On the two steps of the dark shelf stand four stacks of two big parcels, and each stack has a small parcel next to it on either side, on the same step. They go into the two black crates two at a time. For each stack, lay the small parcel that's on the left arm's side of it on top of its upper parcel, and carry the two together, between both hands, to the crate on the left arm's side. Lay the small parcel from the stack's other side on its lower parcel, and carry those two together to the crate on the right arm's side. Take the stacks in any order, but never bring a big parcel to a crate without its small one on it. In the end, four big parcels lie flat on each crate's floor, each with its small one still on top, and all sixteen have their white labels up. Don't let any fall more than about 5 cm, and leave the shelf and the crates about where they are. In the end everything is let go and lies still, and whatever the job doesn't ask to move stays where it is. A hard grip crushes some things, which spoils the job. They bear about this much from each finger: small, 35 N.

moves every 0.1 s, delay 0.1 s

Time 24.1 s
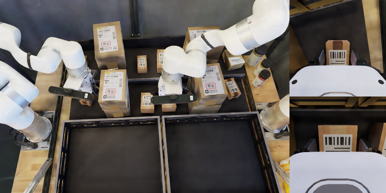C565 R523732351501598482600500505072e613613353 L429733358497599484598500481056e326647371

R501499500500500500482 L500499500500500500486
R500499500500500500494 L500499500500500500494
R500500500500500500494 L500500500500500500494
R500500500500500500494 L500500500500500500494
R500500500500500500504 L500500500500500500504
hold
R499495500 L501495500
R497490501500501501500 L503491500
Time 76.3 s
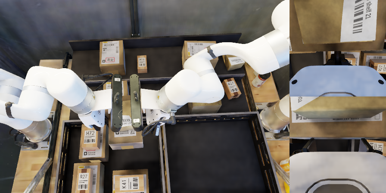C565 R498696313460592499507502400080e620608340 L462693310518598501494500600000e347608321

R504521473499500500500 L508522475
R503520479499501500500 L507521480
R501521488 L505522489
R499522495 L503523494
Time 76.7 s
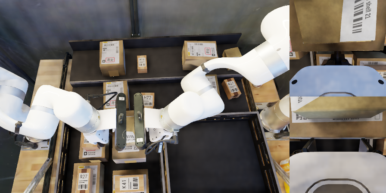C565 R500706304461592499506501400080e615610340 L465703302518598502495499600000e354605321

R498525499 L502526499
R497526500 L501527500
R497527501 L501528501
R497526501 L502528501
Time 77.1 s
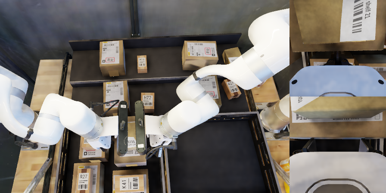C565 R500717303461592499506501400080e609613340 L465714301518598502495499600000e361604320

R497527501 L502528500
R497526501 L502527500
R498522501 L503522500
R497517501500501501500 L503518500
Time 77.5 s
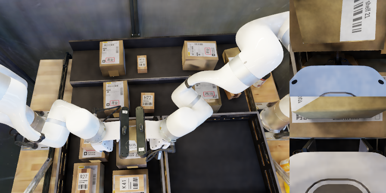C565 R500729303461592498506501400080e604616340 L465726301518598502495499600000e369603319

R496508500 L504509500499499499500
R496502500499501501500 L504503500
R496498500 L504499500
R496497500 L505498500
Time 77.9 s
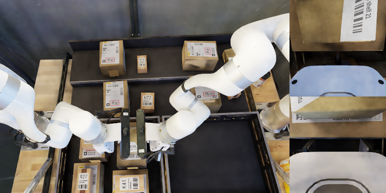C565 R500732303461592498505500400080e601618340 L465729301518598501495500600000e374602319

R496496500 L505497500
R496496500 L505496499
R496496500 L505496499
R496496500 L505496500
R496496500 L505496500
R496496500 L505496499
R499498500 L502498500
R501500500500500500500 L499500500
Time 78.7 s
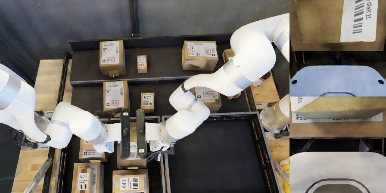C565 R500732303461592498505500400080e601618340 L465729301518598501495500600000e374602319

R503499500 L497500500
R505499500 L494500500500500501500
R504494499 L496498500
R501490498499501500500 L501496500500500499500
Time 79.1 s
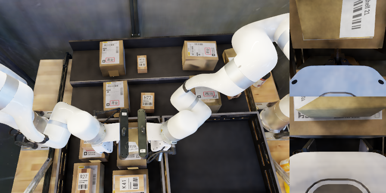C565 R502732303461592498505500400080e603616340 L463729301518598501494500600000e371603319

R499471498498503501500 L503488500
R500456499498504500500 L503482499500500498500
R511444506499507500490 L506470500
R523441513500509499490 L505464501499499499500
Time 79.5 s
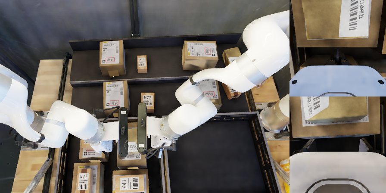C565 R503717305463593499496497400078e614611338 L464722301519598501495500600000e366603320

R539454525501513497492 L510459505499494499540
R550469532501517496500 L512459510500491500540
R557485537501519495500 L516462517499486502540
R556492539501520495500 L519466522499481504540
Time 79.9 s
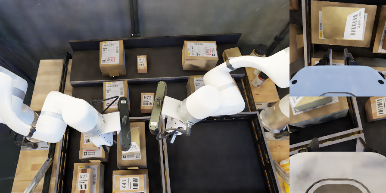C565 R523703317470595506473498404070e637605330 L467707305516599503481500598040e361604320

R556498541500520495500 L522478527498477506540
R554497541499520496500 L524486529497476506529
R556498541498521496500 L524494532497475506513
R555497540497521496500 L525498531496475505500
